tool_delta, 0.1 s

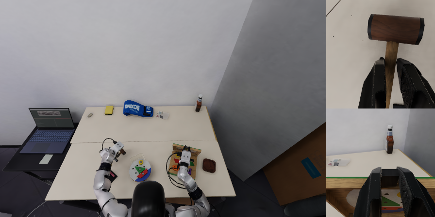R 151 810 427, 25 0 97, 97 -1 -25, 18. L -323 952 444, 12 91 40, 77 16 -61, 14. Camera 1023, 0 73 69, 100 0 0

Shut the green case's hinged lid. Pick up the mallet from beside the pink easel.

R485497463501506500482 L544520491500507500486
